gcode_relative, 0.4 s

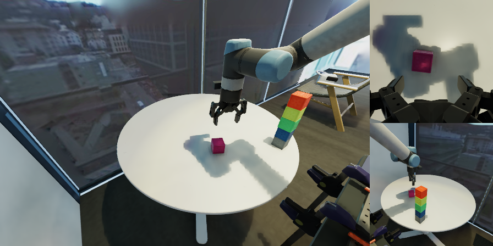R 585 76 163, 0 0 -100, -43 -90 0, 85. Camera 275 490 505, 69 -45 -57, -57 -82 -4

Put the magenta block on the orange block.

G91 G1 X7.0 Y10.7 Z-52.6 A-0.1 B-0.1 C-5.7 S85.0
